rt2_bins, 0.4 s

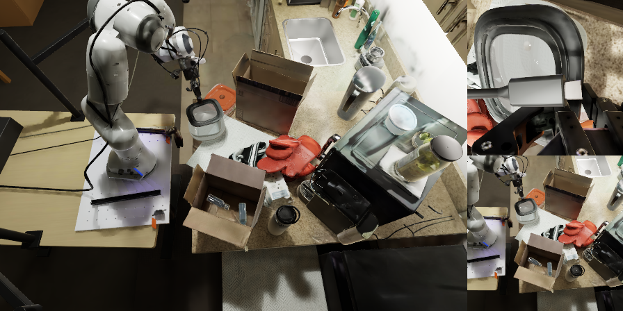R 286 305 130, 19 -63 -76, -19 74 -65, 23. Camera 390 -531 1128, 4 45 -89, 100 -9 0

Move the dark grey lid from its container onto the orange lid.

0 121 151 129 127 128 185 255
